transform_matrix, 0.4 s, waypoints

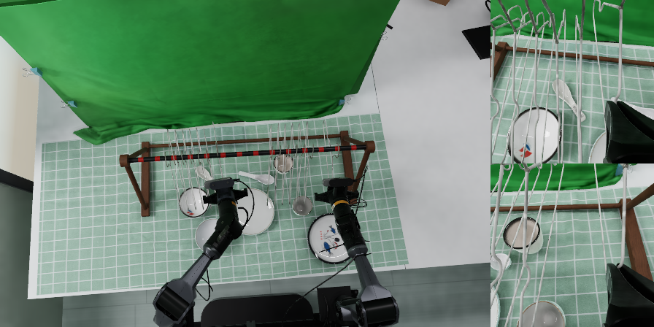R 416 -274 159, 70 -1 -71, -1 -100 0, 2. L 433 97 195, 71 9 -70, 11 -99 -1, 2. Camera 165 41 1524, 24 -2 -97, -7 -100 0
right matrix: 0.712 -0.006 0.702 0.416 -0.003 -1.000 -0.005 -0.274 0.702 0.002 -0.712 0.159; gripper: 0.002
left matrix: 0.693 0.112 0.712 0.433 0.071 -0.994 0.087 0.097 0.717 -0.010 -0.697 0.195; gripper: 0.002

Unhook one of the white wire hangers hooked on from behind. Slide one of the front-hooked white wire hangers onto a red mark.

right matrix: 0.717 -0.007 0.698 0.416 0.000 -1.000 -0.011 -0.273 0.698 0.008 -0.716 0.157; gripper: 0.016
left matrix: 0.760 0.036 0.649 0.449 -0.090 -0.983 0.160 0.092 0.644 -0.180 -0.744 0.175; gripper: 0.000
